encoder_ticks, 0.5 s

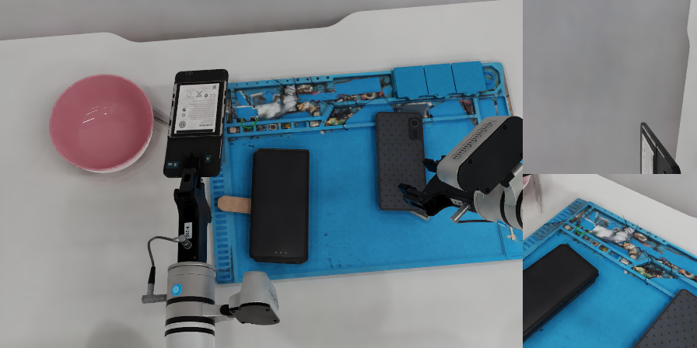R joints 43 61 13 93 38 -11 -133, 391 -223 108, 45 32 -83, 61 -79 3, 42. L joints -36 -126 3 -51 51 81 121, 435 74 133, 99 -9 -14, -16 -15 -98, 9. Camera 162 19 939, 30 -4 -95, -12 -99 0
2533,2739,2199,3108,2478,1919,530,42,1638,612,2081,1464,2634,2973,3421,9

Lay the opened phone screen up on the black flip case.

2533,2739,2199,3108,2478,1919,530,43,1687,602,2027,1496,2736,2928,2776,0
